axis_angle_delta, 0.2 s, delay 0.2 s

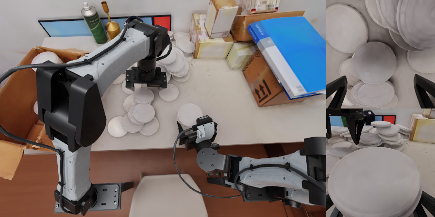R 231 -47 61, 93 26 -26, 27 -96 0, 88. L 372 111 72, 0 10 -99, 0 -99 -10, 97. Camera 57 64 590, 40 -2 -92, -5 -100 1

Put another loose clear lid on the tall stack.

right position: 0.0 0.0 0.0; rotation: 0.87 -0.29 -0.39 0.1; gripper: 7.6
left position: 0.2 0.6 -1.1; rotation: 0.95 0.29 -0.13 1.7; gripper: 9.8
